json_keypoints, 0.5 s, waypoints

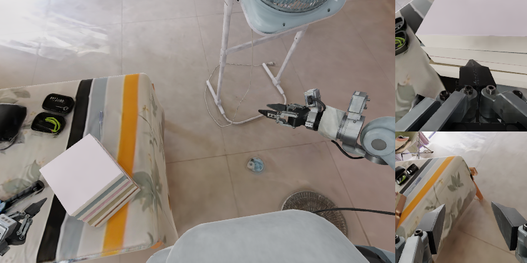R 424 -211 213, 62 66 -43, 51 -75 -41, 54. L 254 470 140, 75 -38 -54, -59 -76 -28, 0. Camera 105 47 788, 42 -6 -90, -14 -99 0
{"right": {"points": [349.7, -290.3, 264.0, 404.8, -183.4, 228.0, 442.8, -238.8, 197.4]}, "left": {"points": [163.9, 516.2, 205.2, 247.8, 462.8, 137.3, 259.6, 478.0, 142.8]}}

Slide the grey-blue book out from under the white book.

{"right": {"points": [359.8, -261.8, 255.5, 409.6, -152.3, 219.9, 447.4, -204.8, 186.2]}, "left": {"points": [169.5, 505.7, 183.0, 251.2, 452.1, 112.6, 263.3, 466.9, 118.2]}}
